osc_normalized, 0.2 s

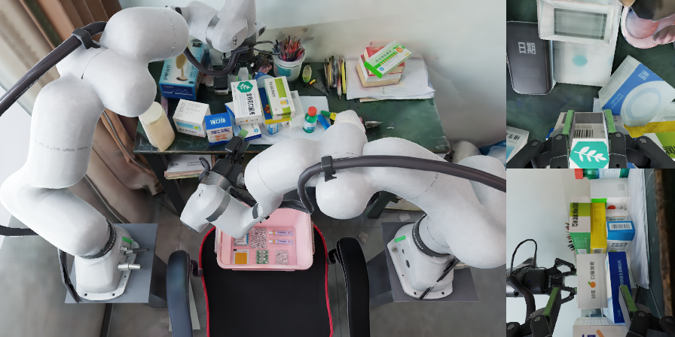R 344 57 78, 88 -47 1, 0 -3 -100, 71. L 583 64 95, -1 1 -100, 13 -99 -1, 38. Camera -264 27 1083, 44 0 -90, 0 -100 -1

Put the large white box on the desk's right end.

[0.001, 0.002, -0.003, -0.001, 0.000, -0.006, -0.55, -0.001, 0.000, -0.044, 0.000, 0.000, 0.000, 0.14]
